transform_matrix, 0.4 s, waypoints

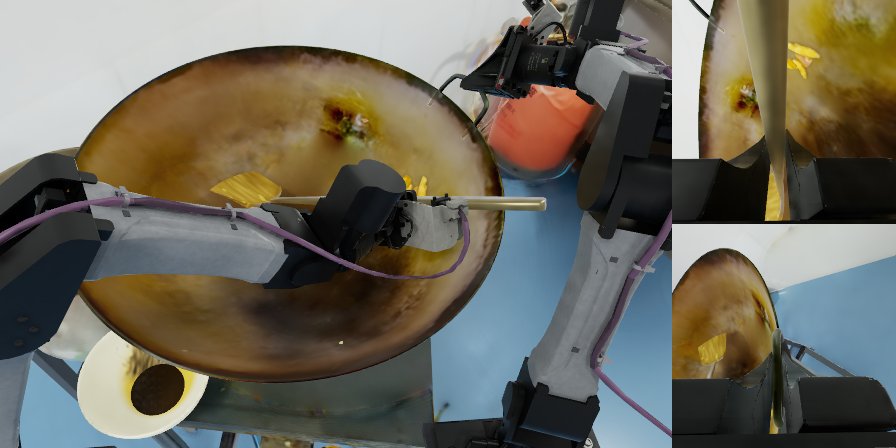R 531 -337 965, 72 60 -35, 35 -74 -58, 7. L 326 -159 902, 73 -57 -39, -55 -14 -82, 12. Camera -142 -40 1418, 63 -8 -77, -8 -100 4
right matrix: 0.605 0.346 0.717 0.531 -0.292 -0.741 0.604 -0.337 0.741 -0.575 -0.347 0.965; gripper: 0.007
left matrix: -0.413 -0.549 0.726 0.326 -0.812 -0.139 -0.567 -0.159 0.412 -0.824 -0.389 0.902; gripper: 0.012

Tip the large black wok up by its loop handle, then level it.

right matrix: 0.657 0.297 0.693 0.529 -0.311 -0.731 0.608 -0.337 0.687 -0.614 -0.388 0.935; gripper: 0.000
left matrix: -0.428 -0.551 0.716 0.315 -0.826 -0.084 -0.558 -0.160 0.368 -0.830 -0.419 0.860; gripper: 0.000
